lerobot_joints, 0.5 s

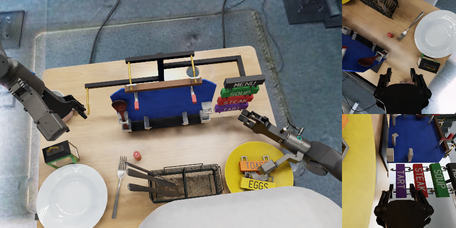R joints 13 55 -65 -65 -56 -20 -61, 379 -229 73, 65 76 0, 0 1 100, 41. L joints -110 59 125 -90 -21 -41 -73, 371 258 227, -20 -31 -93, -48 86 -19, 49. Camera 96 43 912, 36 -5 -93, -13 -99 0
{"right_j1.pos": 12.9, "right_j2.pos": 54.8, "right_j3.pos": -65.4, "right_j4.pos": -65.3, "right_j5.pos": -56.5, "right_j6.pos": -20.2, "right_j7.pos": -60.6, "right_grip.pos": 57, "left_j1.pos": -109.7, "left_j2.pos": 59.1, "left_j3.pos": 124.7, "left_j4.pos": -89.6, "left_j5.pos": -21.5, "left_j6.pos": -41.1, "left_j7.pos": -73.0, "left_grip.pos": 68}

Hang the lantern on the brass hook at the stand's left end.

{"right_j1.pos": 12.9, "right_j2.pos": 54.8, "right_j3.pos": -65.4, "right_j4.pos": -65.2, "right_j5.pos": -56.5, "right_j6.pos": -20.2, "right_j7.pos": -60.6, "right_grip.pos": 58, "left_j1.pos": -109.2, "left_j2.pos": 59.3, "left_j3.pos": 129.5, "left_j4.pos": -87.7, "left_j5.pos": -10.7, "left_j6.pos": -50.3, "left_j7.pos": -70.5, "left_grip.pos": 70}
